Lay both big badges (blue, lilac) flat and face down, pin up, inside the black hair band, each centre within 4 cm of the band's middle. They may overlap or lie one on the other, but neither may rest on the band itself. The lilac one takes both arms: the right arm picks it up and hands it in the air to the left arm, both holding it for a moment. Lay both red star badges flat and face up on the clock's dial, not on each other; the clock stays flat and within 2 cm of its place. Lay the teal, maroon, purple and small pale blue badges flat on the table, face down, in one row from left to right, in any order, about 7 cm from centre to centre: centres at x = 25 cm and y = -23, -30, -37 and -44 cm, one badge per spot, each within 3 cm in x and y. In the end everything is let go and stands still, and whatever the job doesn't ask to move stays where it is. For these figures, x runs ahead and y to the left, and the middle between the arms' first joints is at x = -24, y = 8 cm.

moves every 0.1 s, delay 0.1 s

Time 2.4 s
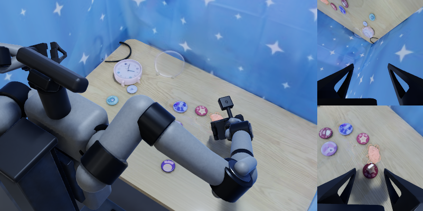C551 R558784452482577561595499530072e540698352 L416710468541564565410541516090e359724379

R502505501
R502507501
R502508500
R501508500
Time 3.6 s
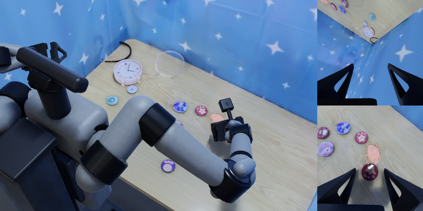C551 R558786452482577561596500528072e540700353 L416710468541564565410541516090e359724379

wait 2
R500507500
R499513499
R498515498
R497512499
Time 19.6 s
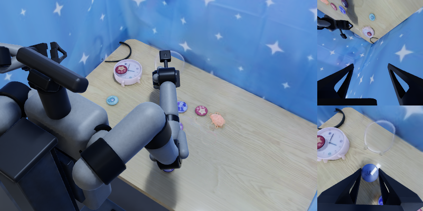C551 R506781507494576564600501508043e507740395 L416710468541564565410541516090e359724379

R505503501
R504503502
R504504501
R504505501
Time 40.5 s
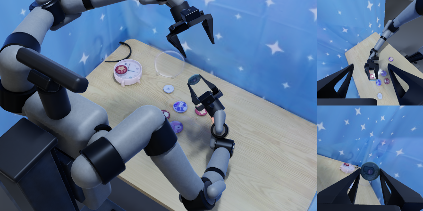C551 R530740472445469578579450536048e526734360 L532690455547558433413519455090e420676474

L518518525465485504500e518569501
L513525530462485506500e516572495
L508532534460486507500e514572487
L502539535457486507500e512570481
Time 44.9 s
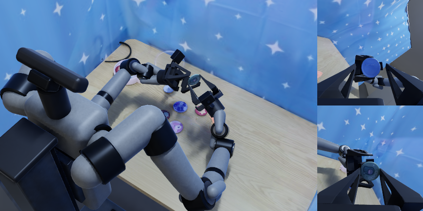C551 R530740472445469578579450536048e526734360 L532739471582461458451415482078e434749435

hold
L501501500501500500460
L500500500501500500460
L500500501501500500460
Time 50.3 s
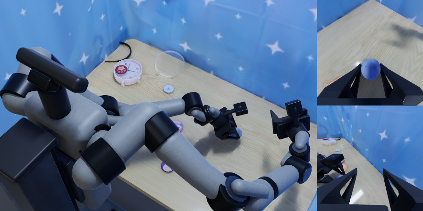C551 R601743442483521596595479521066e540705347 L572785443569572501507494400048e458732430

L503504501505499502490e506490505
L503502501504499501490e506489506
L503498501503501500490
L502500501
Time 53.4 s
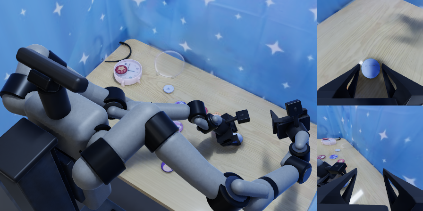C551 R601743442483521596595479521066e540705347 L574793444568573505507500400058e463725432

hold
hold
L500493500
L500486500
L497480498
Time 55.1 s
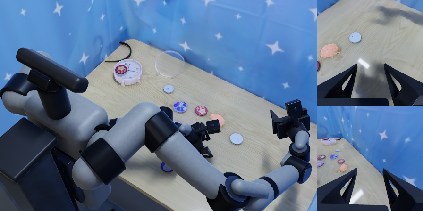C551 R601743442483521596595479521066e540705347 L542783426568573503503501400070e430751425

L462503484500503503500e469512488
L462502482499503502500
L462501485499502502500
L461501487500502502500
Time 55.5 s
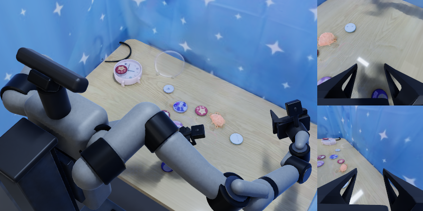C551 R601743442483521596595479521066e540705347 L528782420566575500500500400070e419754423

L463502489
L467503491
L473504493
L478503494e479501492
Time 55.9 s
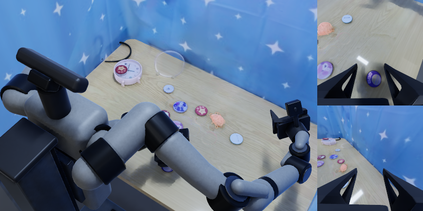C551 R601743442483521596595479521066e540705347 L517782416566575499498500400070e408755422

L482502496500501501500e483501492
L486502494
L490504495
L493506497
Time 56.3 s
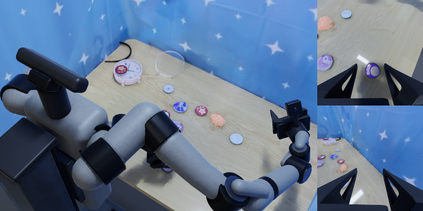C551 R601743442483521596595479521066e540705347 L512783416565576499498501400070e403755420

L494507498
L495506499
L495506499
L495505499
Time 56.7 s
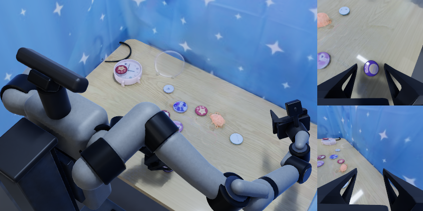C551 R601743442483521596595479521066e540705347 L510785415565576499497500400070e401755420

L495505499
L496504500
L498502500
hold
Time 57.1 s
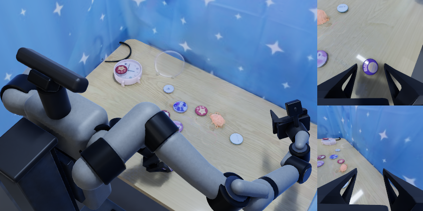C551 R601743442483521596595479521066e540705347 L509786414565576498497500400070e399755420

hold
L499507501
L499514501
L498517502
L497515501
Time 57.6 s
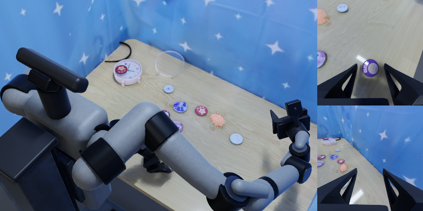C551 R601743442483521596595479521066e540705347 L509789414565576498497500400070e399755420

L498509501
L498507501
L498506501
L499505502
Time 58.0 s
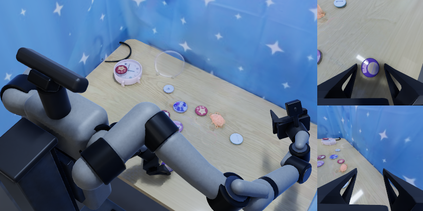C551 R601743442483521596595479521066e540705347 L509791414566575498497500400070e398755419

L499505502e498501494
L498505502e498501494
L499503500
L500502500
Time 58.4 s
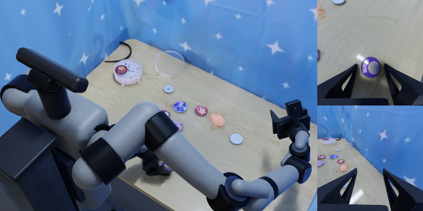C551 R601743442483521596595479521066e540705347 L509793414565576499497500400070e397755418

L500502501500500500460
L499502501500500500460
L499501501499500500460
L499501501499500501460
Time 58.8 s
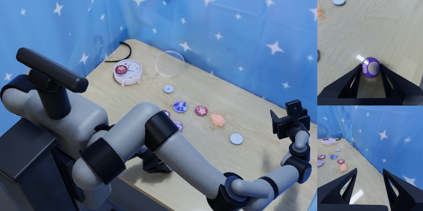C551 R601743442483521596595479521066e540705347 L509793414566575498497500400049e397755418

L499502501500499501460
L499501501500499500460
R498499501498499506513 L499496500
R496498502497498512513 L499489500
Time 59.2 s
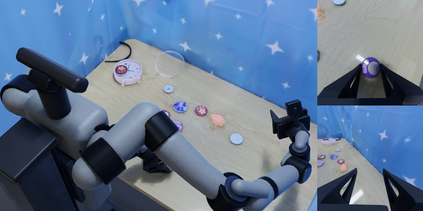C551 R600744442482522596596482522071e540704347 L509793414566576498498500400049e397755418

R493492505497497517508 L501486500499501497490
R490490508496497518500 L505483501498502492490
R486488510496496519500 L510482504496503486490
R484485511496496519500 L514479510495504483490
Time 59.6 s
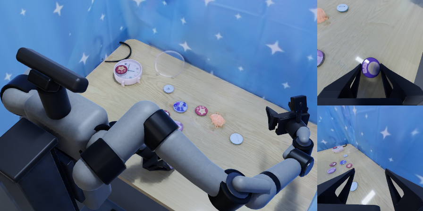C551 R597741445473522594596508526078e541701348 L511787415572569494495497400049e395755419

R483485512496497518500 L519477516495503483490
R483486511496497516500 L522476515495504484490
R488489508497498512500 L520480514497503488490
R489489508498498511500 L520480516497502489490
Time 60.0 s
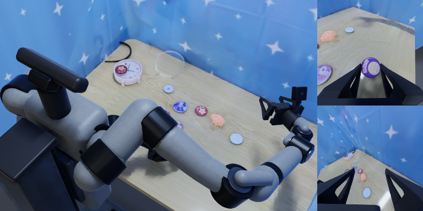C551 R591737449465520591591530529078e541697349 L518779421585552488491492401049e393754422

R487490509498498513500 L523478516496503487490
R485489510498497513500 L526474521497502486490e513500513
R484489511498497514500 L525474521497502486490e515500513
R484489511497497514500 L525472521496503486490
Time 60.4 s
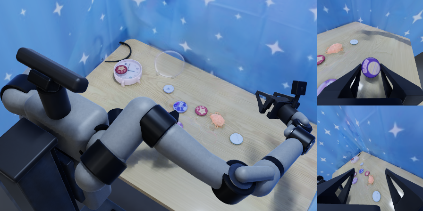C551 R586734452459518589583547529078e542696351 L526772428592536482486488402049e397754424

R485489511497497513500 L524473522496502487490
R485489511498497513500 L524471520497502486490
R485489511498498514500 L524470520497503485490
R486491509498498514500 L522472522497503486490
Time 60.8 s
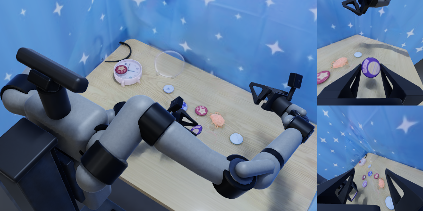C551 R579730456452513587572562530078e542695354 L535764436596518478480485403049e403755426

R486491510497498514500 L521470523496502486490
R486491510497498514500 L521468521496502486490
R486490511498498513500 L520468521497502486490
R487491510497498513500 L519467522497502486490
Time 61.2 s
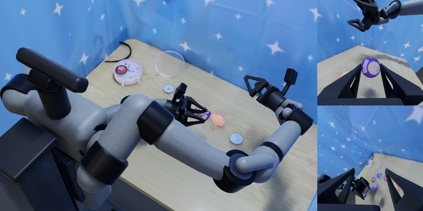C551 R573726460447507585558576530078e543695357 L542755445597499475475484405049e411755428

R486492510497498514500 L518466523497503485490
R486492511497498514500 L518467521497503486490
R487494510497498513500 L517466521497502486490
R488495509496499513500 L516463521497502485490
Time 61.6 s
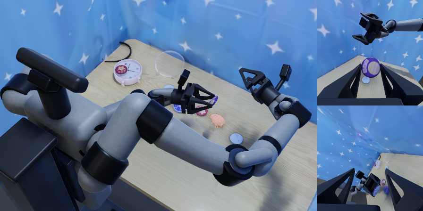C551 R568723463443501582541587528078e543695362 L548745454594481472469484406049e421753430

R488495509496499513500 L514464522497502485490
R489496508496498514500 L513464521497503485490
R491498507497498513500 L512466517497503486490
R492498506498498512500 L511469515497502487490
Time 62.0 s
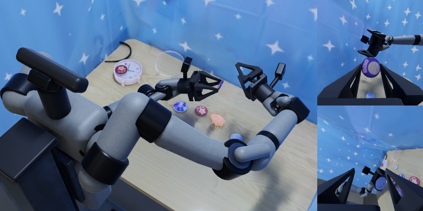C551 R564722466442495581524594524078e543696366 L553735462588463471463485408049e431751431

R494498504498499508500 L508476509498501491490
R496498503499499507500 L506479507498501491490
R498499502498499507500 L505480506499502490490
R498500502498499507500 L505482507498502491490
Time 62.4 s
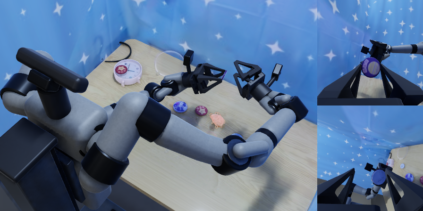C551 R562721467441490580513597522078e542697369 L555729466582451471460487409049e438747432

R498499501499499505500 L505482505499501492490
R498499501499499504500 L504484504499501493490
L503487502500501494490
L504488501500501495490
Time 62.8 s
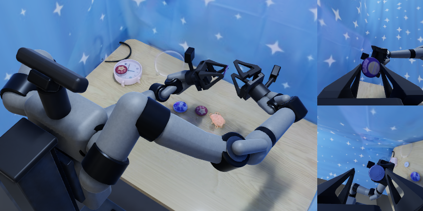C551 R561721468441488580507598520078e542698371 L556726467578445471458488410049e443745433

L505488501499501494490
L505487501499501494490
L505487501499501494490
L503488501500500495490
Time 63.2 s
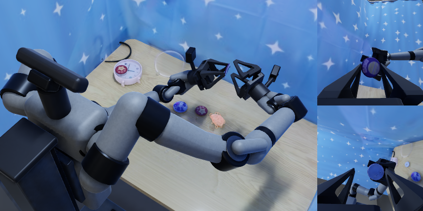C551 R561721468441488580507598520078e542698372 L557724468574440471456489411049e446743433

L502490501
L501492500
L501494500
L501494500
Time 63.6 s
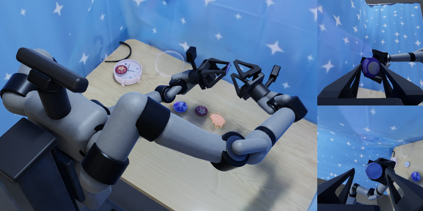C551 R561721468441488580507598520078e542697372 L558723468573438471456490411049e447742433

L501494500
L501494500
L501496500
hold
hold
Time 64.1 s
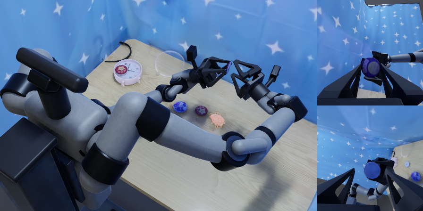C551 R561721468441488580507598520078e542698371 L558722468573438471456490411049e448741433

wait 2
R492503502
R485506504
R486506506
R492508504
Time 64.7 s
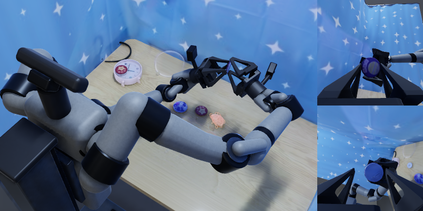C551 R556721470440487579507597521078e542698370 L558722468572438471456490411049e448741433

R497504503
R498502502
R500503501
R500503501
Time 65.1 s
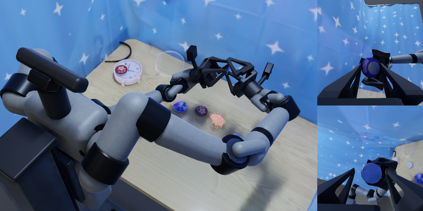C551 R556721470441487579507598521078e542698370 L558722468572438471456490411049e448741433

R500503500
R500503500
R500503500500501500460
R499502500500500500460
R500502499500500500460
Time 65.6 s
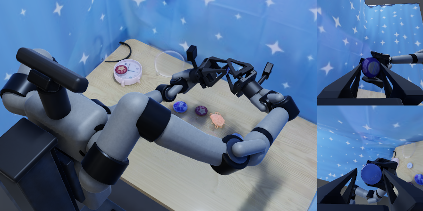C551 R556722471441487580507598521049e542699370 L558721468572437470455491411049e448741433

R501500499500500500460
R501500499500500500460
R501500499500500500460
L500501501500500501519
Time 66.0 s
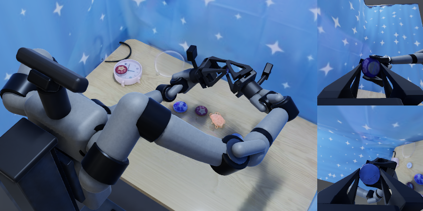C551 R556722471441487580507598521049e542699370 L558721468572437470455491411049e448741433

L500501501500500501519
L500501500500500500517
hold
hold
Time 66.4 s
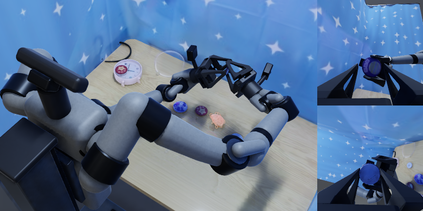C551 R556722471441487580507598521049e542699370 L558722468573438471456490411066e448741433

hold
hold
R505500498 L494500503
R510500495 L489500506
R513501495497502496490 L488503506502501503500
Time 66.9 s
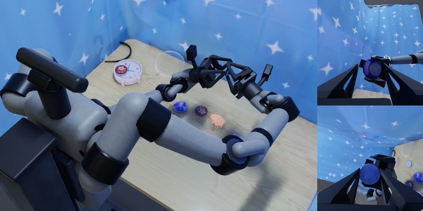C551 R558724469441489580507598519049e542698369 L556720469572437470456492411066e447742434

R509499497495502491490 L492507502505502507500
R514502493491502485490 L493515500509503511500
R519504489490502483490 L493517499513504514500
R523511484490502483490 L492521498514505515506
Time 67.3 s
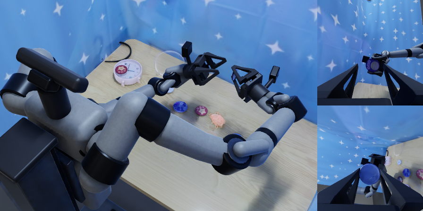C551 R563726465443506582522597509049e542695368 L552725471578450462453495412066e441743437

R524516481490502484490 L492524498513504514506
R518511487493502489490 L494520496509503510500
R519509487494502489490 L494520495508503509500
R523514484493502487490 L494523495510504510500
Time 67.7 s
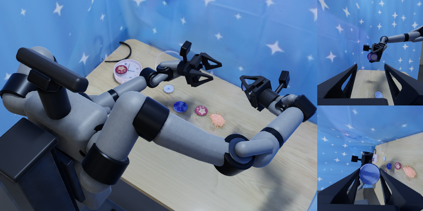C551 R570731459447524581538592497049e543691365 L549732471582468453450500413071e434743443

R523515482493502488490 L493523496509504510500
R522514483494502489490 L492524496509504511500
R523515482493502488490 L491525494510504512500
R522515483493502488490 L492522495510504510500
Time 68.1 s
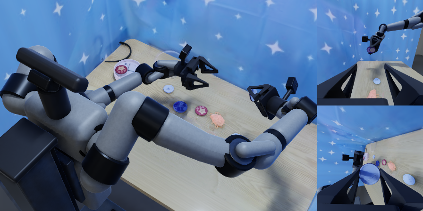C551 R579739451454541578552584487049e543689363 L546741470583486446446503416071e430742447

R523515483493502488490 L491523497510504510500
R524518482492502487490 L490525495510504512500
R523518482492502488490 L490523496509504511500
R523519482493502488490 L489522497509503510500
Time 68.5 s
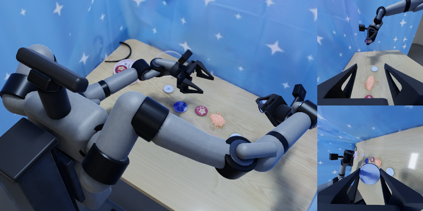C551 R587746445463555574564573478049e543688361 L543750470581505442442506419071e425741451

R524521481492503487490 L488524497510504511500
R522521481492503489490 L488523496509504511500
R521523480492502489490 L487522497509503511500
R522523481492502488490 L486522497510504511500
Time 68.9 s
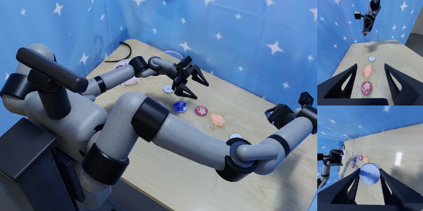C551 R595753438474567570574560470049e543688360 L538758470577523440438508422071e421739454

R520523481492502489490 L487521497509503510500
R520524481492502489490 L485521498509503511500
R522525480491502487490 L483521498510504511500
R520523481492503488490 L484519499510503510500
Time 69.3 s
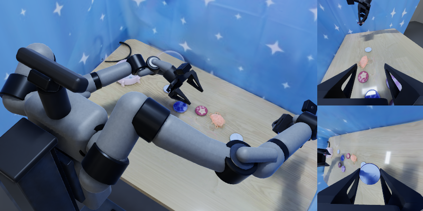C551 R603762431487578562582543462049e543689359 L533765469570541441433508426071e417736457

R519524481492503489490 L482519500510503511500
R520526481492502488490 L481519498510503512500
R518525485493501489490 L482517499509503510500
R516528485492502488490 L479517501510504511500
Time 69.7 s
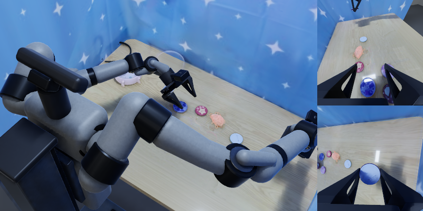C551 R612770423502584553586526456049e543692358 L526771469561558445429508430071e413733460

R516530486490502486490 L474519500511504513500
R510523491493502490490 L480513500508503510500
R506521496494501492490 L477512502509503511500
R508520496494501490490 L473514502511504513500
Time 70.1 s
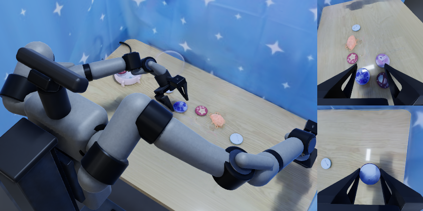C551 R617779418516588544587508452049e542696359 L518777470549573451425506434071e409729463

R505517498496501493490 L479511500508503510500
R500514500498501498490 L483509502507502509500
R501508501 L482509501508503510500
R502506502 L483508500508504509500
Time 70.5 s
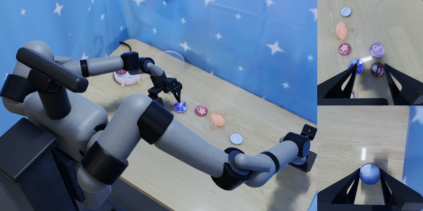C551 R618785416521590539587501451049e542699360 L510781470536584458422502438071e407725466

R501504502 L488505502506502506500
R500503502 L491507501504501505500
R500501503 L492509499503501505500
R500500503 L492509498503501504500
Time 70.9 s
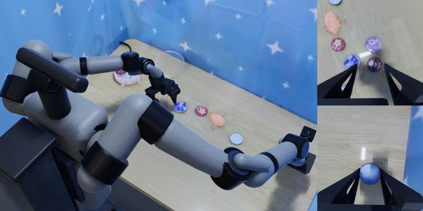C551 R618786416521590539587501451049e542699361 L507782471529588463420501440071e406722467

R501500503 L493507499502501503500
R501500503 L493507500502501503500
R500500502 L495507500502501502500
L496508499
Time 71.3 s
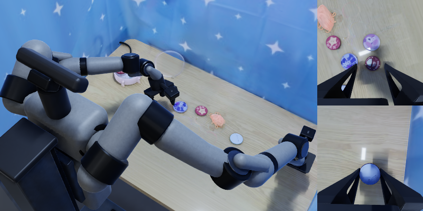C551 R618787416521590539587501451049e542700361 L506784471527590466420501440071e406722467

L496509499
L496508498
L498505497
L498505497
